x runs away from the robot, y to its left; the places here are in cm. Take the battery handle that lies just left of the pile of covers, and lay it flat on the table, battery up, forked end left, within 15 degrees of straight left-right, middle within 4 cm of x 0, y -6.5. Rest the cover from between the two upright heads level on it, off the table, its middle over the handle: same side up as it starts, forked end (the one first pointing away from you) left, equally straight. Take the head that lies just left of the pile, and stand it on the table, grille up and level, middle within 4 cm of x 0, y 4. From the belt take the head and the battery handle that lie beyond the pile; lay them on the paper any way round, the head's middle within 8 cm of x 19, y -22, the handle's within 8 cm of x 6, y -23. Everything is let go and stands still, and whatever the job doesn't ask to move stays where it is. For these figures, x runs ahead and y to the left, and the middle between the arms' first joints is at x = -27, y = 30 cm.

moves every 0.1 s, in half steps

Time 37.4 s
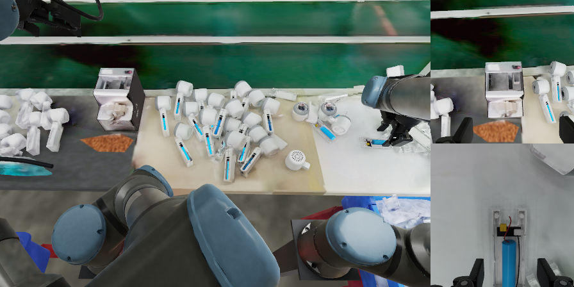C560 R644684360500600500506500600057 L415588370502587549600500497088

R500534500
R500530500
R499526498
R499520498
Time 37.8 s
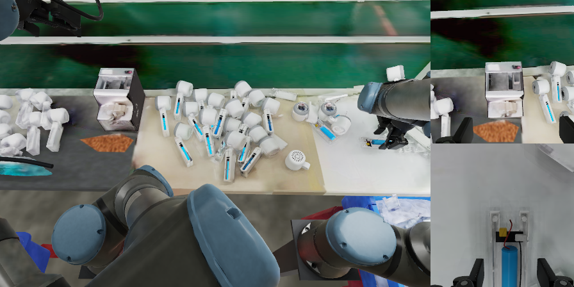C560 R644688360500600500506500600057 L415588370502587549600500497088

R499518498
R500512500
R500508500
R500504500
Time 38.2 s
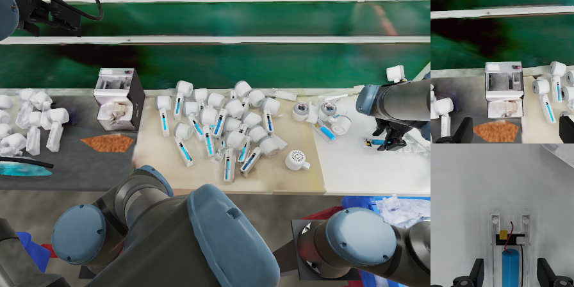C560 R644690360500600500506500600057 L415588370502587549600500497088

R500504500
R499504498498500501460
R499502498498500501460
R499502498500500500460
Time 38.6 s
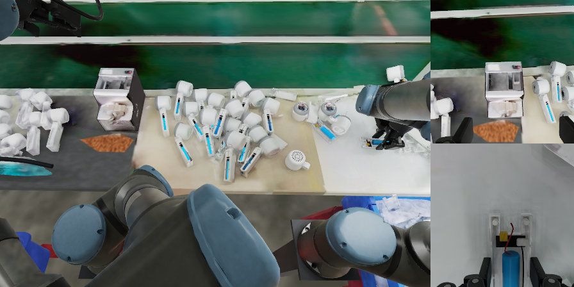C560 R644691359500600500506500600042 L415588370502587549600500497088

R501500502500500500460
R501500502500500500460
R500500500500500500460
R500500500500500500460
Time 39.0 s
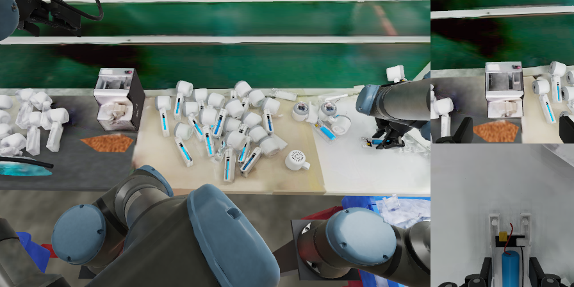C560 R644691360500600500506500600041 L415588370502587549600500497088

hold
hold
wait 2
R498498494
R497498487
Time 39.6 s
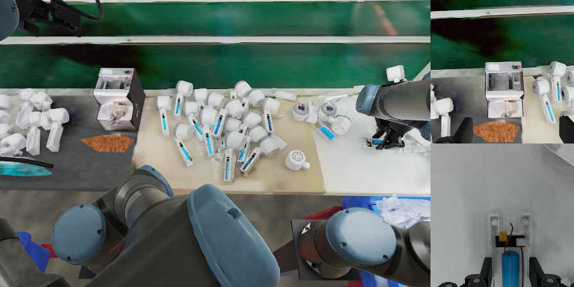C560 R644691359500600500506500600041 L415588370502587549600500497088

R496492483
R496486483
R497478487
R497472490
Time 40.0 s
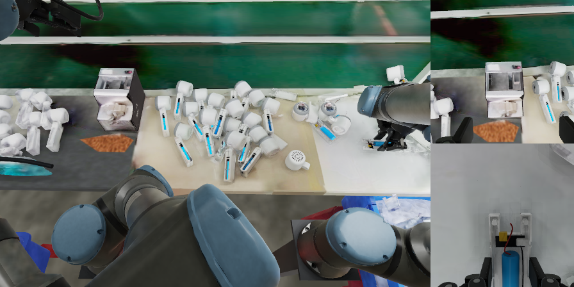C560 R643688356500600500506500600041 L415588370502587549600500497088

R499468496
R500464500
R501466502
R500466500
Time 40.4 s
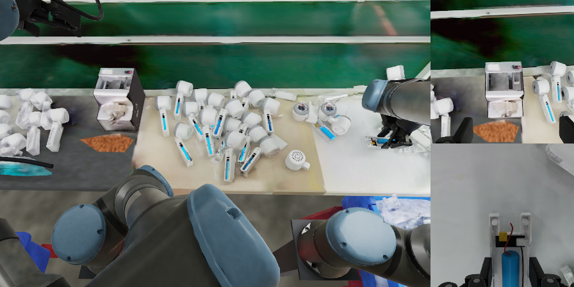C560 R643683356500600499506501600041 L415588370502587549600500497088

R500466500502494499490
R500464500502488499490
R501476502500490500490
R501488502
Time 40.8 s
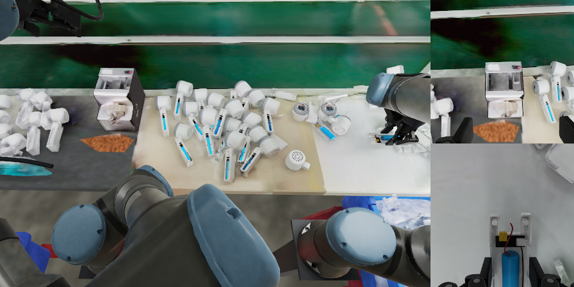C560 R643677356500600500501500600041 L415588370502587549600500497088

hold
hold
hold
R484500500
R442502496
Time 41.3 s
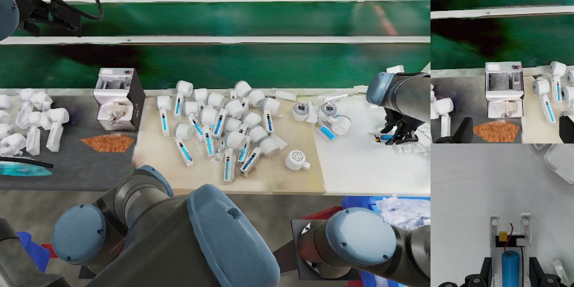C560 R641677356500600500501500600041 L415588370502587549600500497088

R388506487
R346510472
R334518454
R342526439
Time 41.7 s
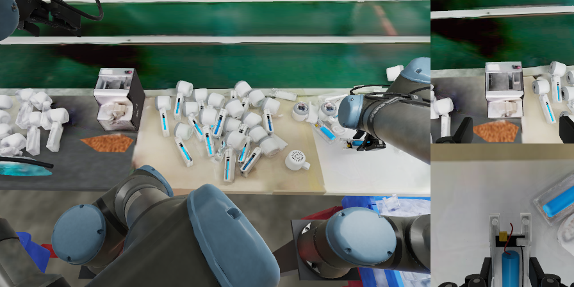C560 R615680350500600499501501600041 L415588370502587549600500497088

R367532431
R402530438
R441522458
R475510479
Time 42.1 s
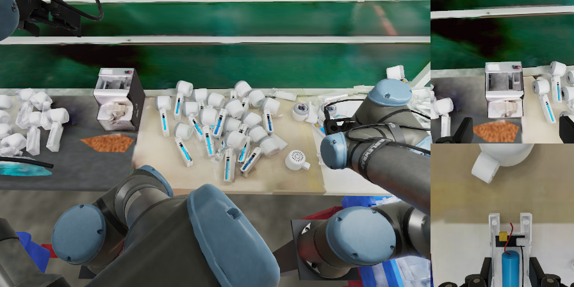C560 R599685340500600500501500600041 L415588370502587549600500497088

R493502495
hold
hold
hold
R500512500
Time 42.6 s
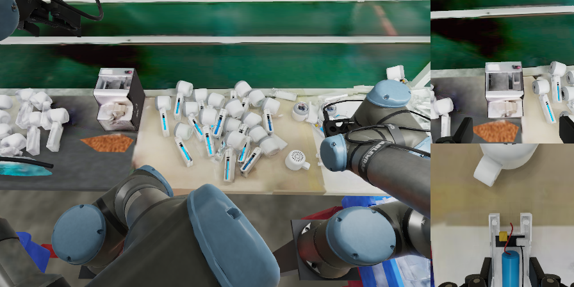C560 R598685340500600500501500600041 L415588370502587549600500497088

R502524499
R502522499
R500516497
R500512500
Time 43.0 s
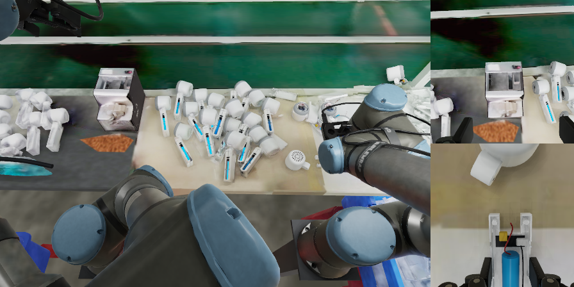C560 R598688340500600500501500600041 L415588370502587549600500497088

R499516498
R500514500
R502510499
R500508500
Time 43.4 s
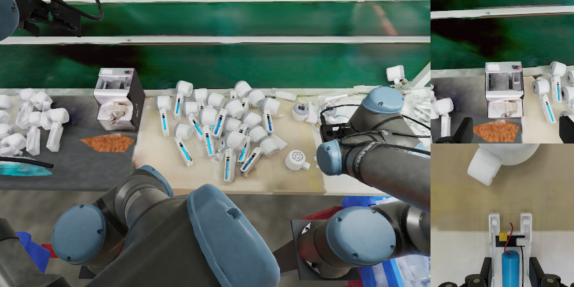C560 R598690340500600500501500600041 L415588370502587549600500497088

R500506500500500500517
R499504498500500500517
R502500499500500500517
R502500499500500500514
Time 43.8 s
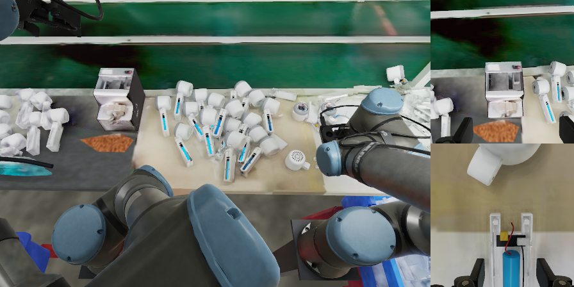C560 R598691340500600500501500600057 L415588370502587549600500497088

hold
hold
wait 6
R500488500
R500476500
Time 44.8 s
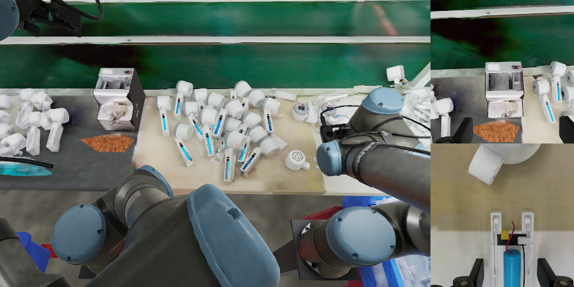C560 R598690340500600499501501600058 L415588370502587549600500497088

R498466501
R498466501
R498466501500516497500
R500466500500532497500
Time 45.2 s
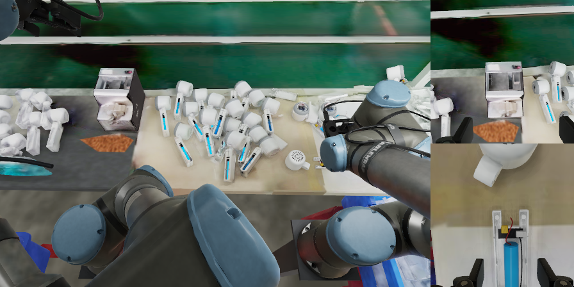C560 R598684340500600499507501600058 L415588370502587549600500497088

R501478502500528497500
R501488502500512500500
hold
hold
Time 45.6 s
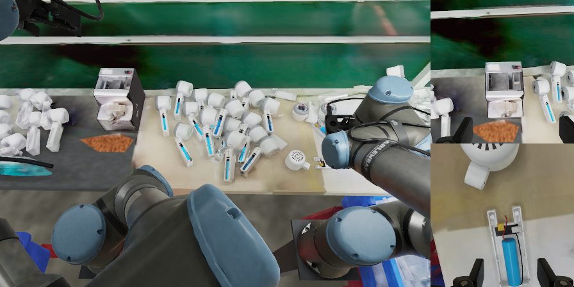C560 R598682340501600499515501599058 L415588370502587549600500497088

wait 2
R500500503
R498496510500508500500
R497490521500516500500
R494484534499526498500
